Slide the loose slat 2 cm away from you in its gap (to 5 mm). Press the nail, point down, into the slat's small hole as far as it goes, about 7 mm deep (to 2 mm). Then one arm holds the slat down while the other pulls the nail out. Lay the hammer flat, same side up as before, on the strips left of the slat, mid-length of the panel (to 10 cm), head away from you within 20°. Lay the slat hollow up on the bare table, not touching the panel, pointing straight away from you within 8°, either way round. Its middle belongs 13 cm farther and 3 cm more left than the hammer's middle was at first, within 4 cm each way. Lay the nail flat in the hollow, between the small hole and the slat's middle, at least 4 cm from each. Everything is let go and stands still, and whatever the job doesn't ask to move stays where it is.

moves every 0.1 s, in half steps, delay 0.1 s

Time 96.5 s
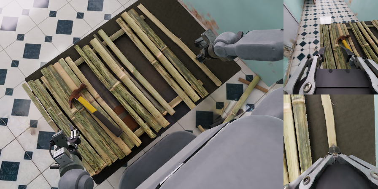C576 R566785367483596523578499563001e629644321 L419744281464565567587497549050e431665145

R497500501500500500506
hold
hold
hold
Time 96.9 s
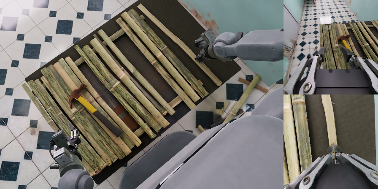C576 R565785367483596523578499562007e629644321 L419744281464565567587497549050e431665145

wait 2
R500496500
R500492500
R503476499
R504462497
R509440496
R513426489
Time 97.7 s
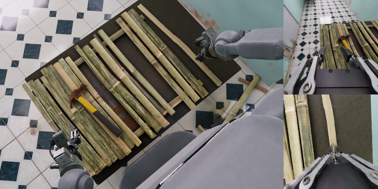C576 R566780366483596523578499562006e630640321 L419744281464565567587497549050e431665145

R515420490
R513422489
R509442491
R506462497
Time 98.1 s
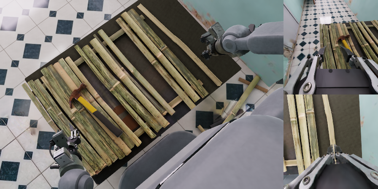C576 R568766364483596522578499562006e634627320 L419744281464565567587497549050e431665145

R504480497
R502490501
R501496503
hold
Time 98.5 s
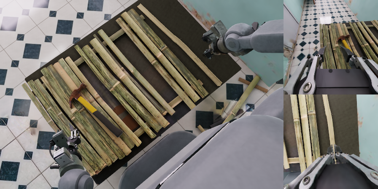C576 R569763363483596523578499562006e635623319 L419744281464565567587497549050e431665145

hold
hold
hold
hold
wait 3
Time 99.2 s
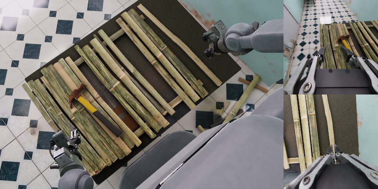C576 R569763363483596523578499562006e635623319 L419744281464565567587497549050e431665145

hold
hold
hold
hold
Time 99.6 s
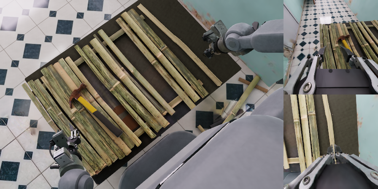C576 R569763363483596523578499562006e635623319 L419744281464565567587497549050e431665145

hold
hold
hold
hold
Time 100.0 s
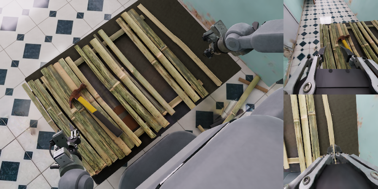C576 R569763363483596523578499562006e635623319 L419744281464565567587497549050e431665145

done
